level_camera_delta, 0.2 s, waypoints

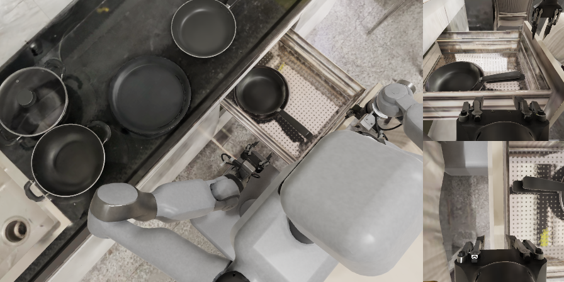R 527 1231 301, -2 100 3, -73 -4 68, 41. L 197 1212 199, 55 60 58, 73 0 -68, 56. Camera 1491, 0 98 18, 100 0 0

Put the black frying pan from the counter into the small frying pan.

R498495501500500501501 L500500500500500500501
